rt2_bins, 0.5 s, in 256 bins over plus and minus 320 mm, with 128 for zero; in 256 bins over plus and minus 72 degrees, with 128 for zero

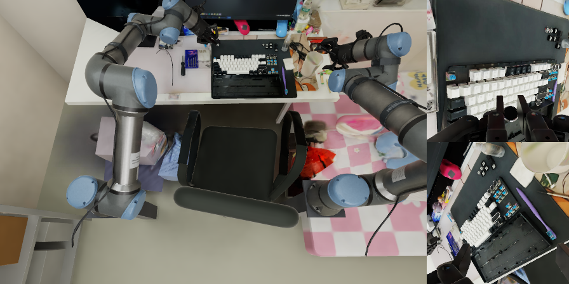R 562 -454 249, 48 45 -75, -51 -56 -66, 88. L 768 -13 138, 3 -65 -76, 6 -76 65, 16. Camera -144 1 1058, 37 1 -93, 0 -100 -1

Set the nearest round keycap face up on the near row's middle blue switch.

0 128 128 128 128 128 128 0 124 51 107 162 62 82 209
